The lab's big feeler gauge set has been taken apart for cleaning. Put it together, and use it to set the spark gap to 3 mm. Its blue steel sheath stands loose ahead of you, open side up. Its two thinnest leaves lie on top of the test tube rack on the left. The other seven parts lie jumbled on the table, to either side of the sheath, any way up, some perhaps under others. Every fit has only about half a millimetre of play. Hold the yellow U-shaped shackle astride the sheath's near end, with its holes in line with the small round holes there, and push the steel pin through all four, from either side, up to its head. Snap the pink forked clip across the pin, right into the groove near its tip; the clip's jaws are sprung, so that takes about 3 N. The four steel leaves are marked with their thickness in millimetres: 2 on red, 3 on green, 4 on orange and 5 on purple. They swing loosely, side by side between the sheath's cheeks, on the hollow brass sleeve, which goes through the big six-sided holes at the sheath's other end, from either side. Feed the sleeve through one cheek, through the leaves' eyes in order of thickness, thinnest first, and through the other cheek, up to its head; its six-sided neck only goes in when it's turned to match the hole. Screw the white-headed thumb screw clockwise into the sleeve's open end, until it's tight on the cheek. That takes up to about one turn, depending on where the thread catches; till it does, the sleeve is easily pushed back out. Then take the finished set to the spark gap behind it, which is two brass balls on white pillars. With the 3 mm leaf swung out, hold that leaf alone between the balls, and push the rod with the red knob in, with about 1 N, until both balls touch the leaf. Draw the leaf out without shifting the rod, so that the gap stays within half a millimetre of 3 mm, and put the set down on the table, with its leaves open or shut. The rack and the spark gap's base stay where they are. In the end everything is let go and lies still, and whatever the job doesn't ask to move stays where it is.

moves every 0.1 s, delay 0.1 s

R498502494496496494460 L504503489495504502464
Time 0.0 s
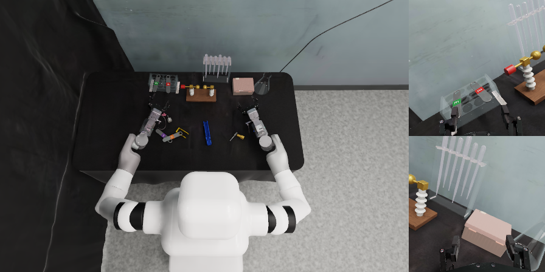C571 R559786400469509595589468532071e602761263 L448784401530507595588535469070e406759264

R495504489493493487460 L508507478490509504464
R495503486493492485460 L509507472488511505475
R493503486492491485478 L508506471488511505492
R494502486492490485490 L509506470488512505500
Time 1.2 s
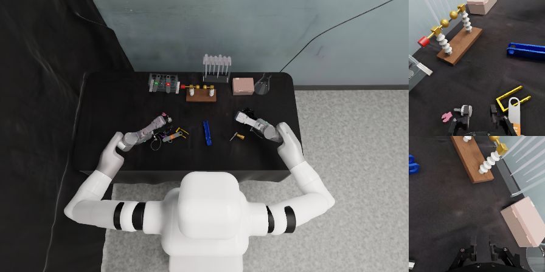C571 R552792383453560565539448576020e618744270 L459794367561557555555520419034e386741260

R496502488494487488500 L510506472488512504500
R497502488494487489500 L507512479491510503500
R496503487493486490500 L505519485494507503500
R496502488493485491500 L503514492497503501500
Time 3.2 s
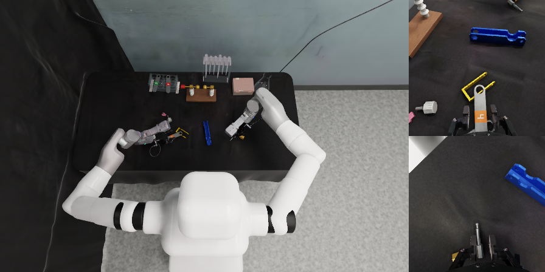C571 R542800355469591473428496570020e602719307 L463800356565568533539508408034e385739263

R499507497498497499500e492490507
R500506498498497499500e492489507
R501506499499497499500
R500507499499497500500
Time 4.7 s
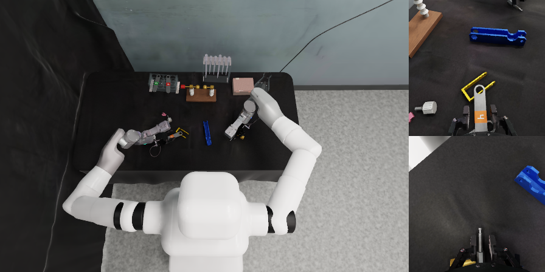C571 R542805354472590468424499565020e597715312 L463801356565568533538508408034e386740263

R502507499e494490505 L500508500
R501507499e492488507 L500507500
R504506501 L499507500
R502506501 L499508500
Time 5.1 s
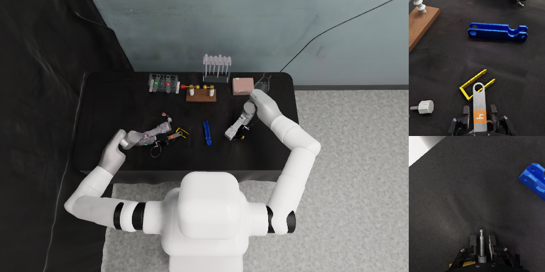C571 R542808354472590468424500565020e595713313 L463805356565568533538509408034e387741264

R500504500 L499506500
R500503499e494492504 L500504500
Re493489505 L500503500
R503500501 L499502500501500500465
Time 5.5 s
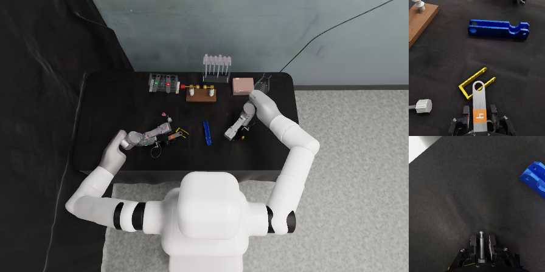C571 R542809353472590467424499565020e594713314 L463806356565568533538508408034e387741264

L499502500501500500465
L499502500500500501478
L498502500500500501479
L498502499500500501479
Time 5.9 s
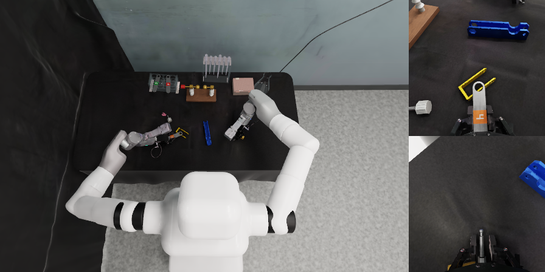C571 R542809354472590468424500564020e593711314 L464807356565568534538509408021e387742264

L498502499499500500479
L498501499
L499501500
hold
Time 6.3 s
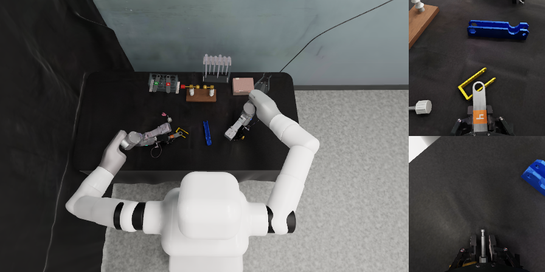C571 R542809354472590467424500565020e593711314 L464807356565568533538509408021e387742264

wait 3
R499501500
R499502500
R500503500e493495504
R500503499e492493504
R502502500
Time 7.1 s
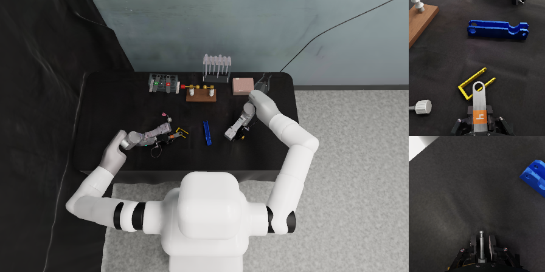C571 R542810354471590468424499565019e592710315 L464807356565568533538509408021e387742264

R502503500
R500500500
hold
hold
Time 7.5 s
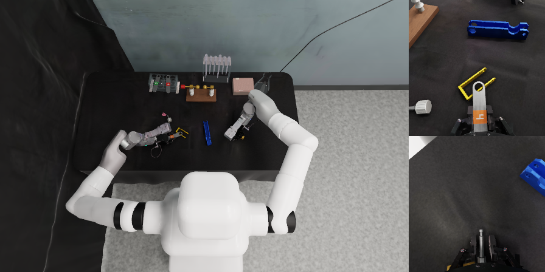C571 R542810354472590468424499565019e591709315 L464807356565568533538509408021e387741264

hold
R501501499 L501490499
R501501498 L503478498500499501490
R501501498500499499482 L518480493498498501490
R501501499500499499482 L531489489497496501490
R501500500500500500490 L532494488497497500490
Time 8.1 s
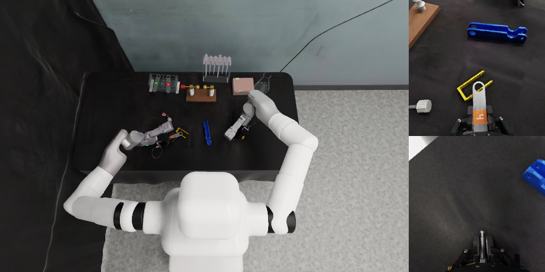C571 R542810354473591467423500564008e591709315 L466803354561572533542507409021e386741263

Re497495502 L533495486497498500490
Re496494502 L532496487496497501490
L532496487497498500490
L526495492498498499490
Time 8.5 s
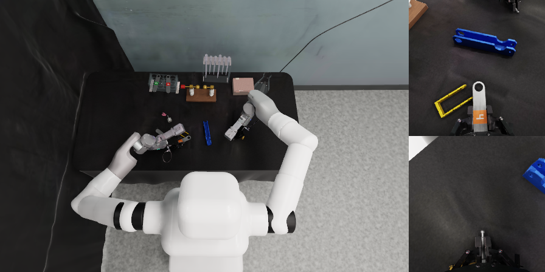C571 R543810354473591467423500564006e590708316 L478803347557576532547502412021e391746264

L519500495
L514504496500500499490
L509507497
L508505498499499499490
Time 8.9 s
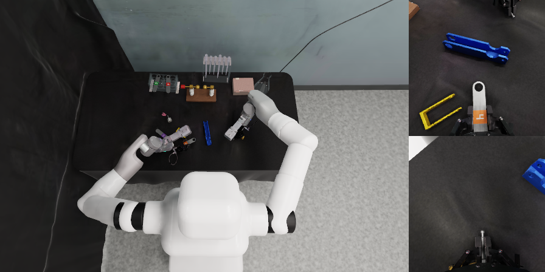C571 R543810354473591467423500564006e590708316 L483805345556577532548501412021e394749265

L507503499
L506503499
L504504500
L503505501
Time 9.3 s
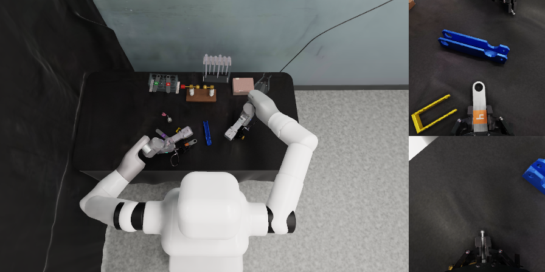C571 R542810354473591467423500564006e590707316 L484808345556577531549500413021e395751264

L503501501
L503499500
L502500500
L502500500
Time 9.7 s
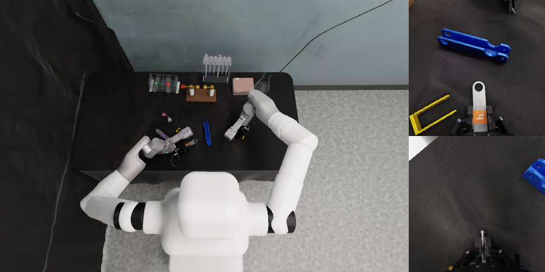C571 R542810354473591468423500564006e590707316 L484809345556576532549500413022e395751264

L502499500
L502499499
L502500499
L502500500
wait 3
R499489500500502500496 L501499499500500500514
R499477499500503500496 L501499499500500500513
R498481496501509499496 L501499499500500500510
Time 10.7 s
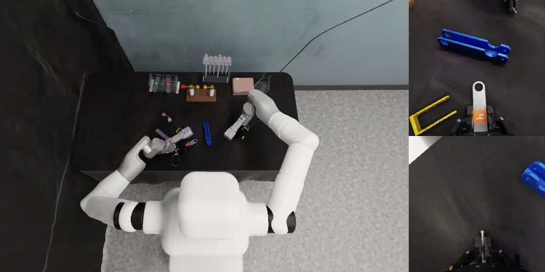C571 R542807353472590468424500565006e591706315 L484809345556576532549500413026e395751264

R495491493501515498496
R494497488500517499496
R494499488500517500496
R495499488500517500496
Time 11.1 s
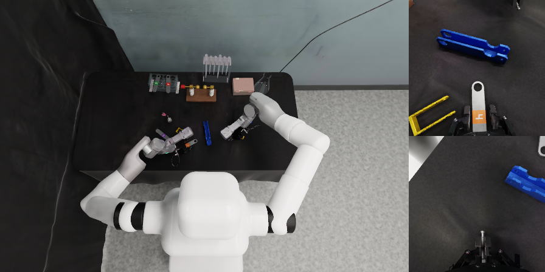C571 R539804351468591476440500580006e598701312 L485809345556576532549500413032e395751264

R495499488500517500496
R495498487500517500496e521503485
R494498487499516501496e520505485
R492499488499516502496
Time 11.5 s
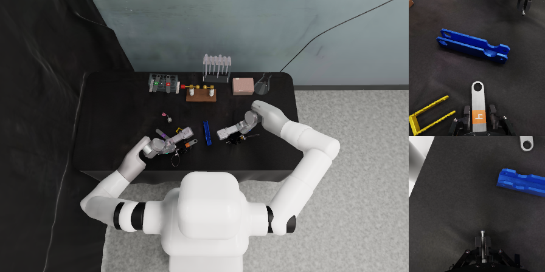C571 R537803347463592485463500593006e605700307 L485809345556576532549500413032e395751264

R493500488499517502496
R496505490499511501496
R498510494499505501496
R499510497500503500496
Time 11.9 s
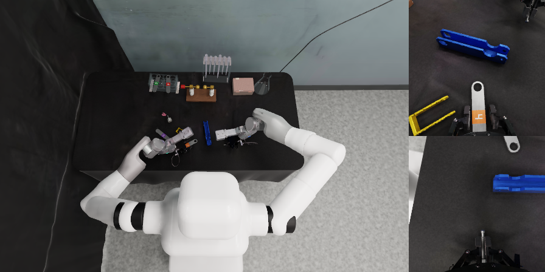C571 R535805343459591492481500598006e610701303 L485809345556576532549500413032e395751264

R500509497500503500496
R500506497
R501507498
R501508499
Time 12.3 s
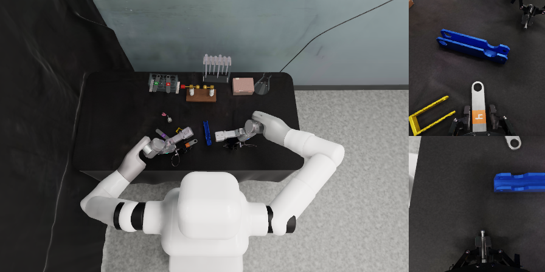C571 R534808343458591493484500599006e610703303 L485809345556576532549500413032e395751264

R501508499
R501506499
R501503500
hold
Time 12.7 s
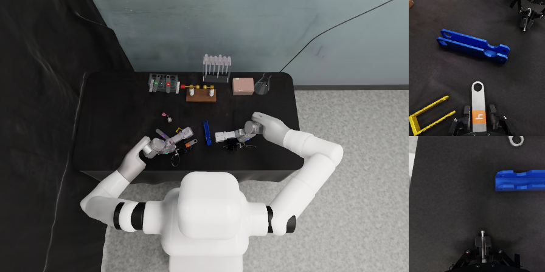C571 R534810342458591493484500599006e610704303 L485809345556576532549500413032e395751264

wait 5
R500500500500500500514 L499489501500501501500
R500500500500500500514 L499477503499501502500
R500500500500500500511 L494480510498503507485
L490488515497505513485
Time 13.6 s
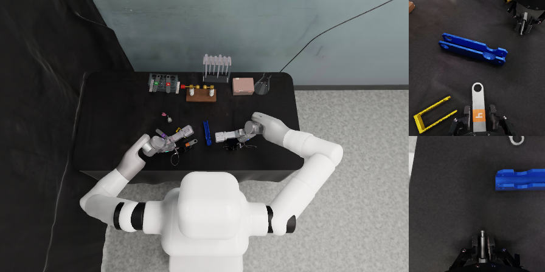C571 R534810343458591493484500599016e610704303 L484804345554579529548500412030e395750268

L487494519496505515490
L489494520496505514500
L488496519496505514500
L489496519496505515500
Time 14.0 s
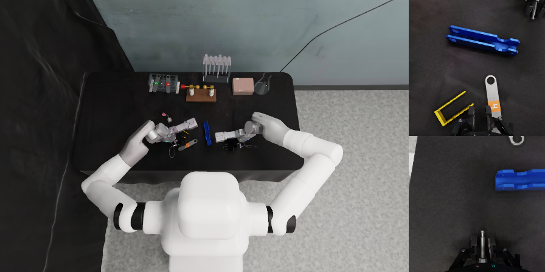C571 R534810343458591493484500599017e610704303 L479802351539590520541503409018e396744282

L493497513506524513500
L499497507515544510500
L493500501516549511500
L494501500516549511500
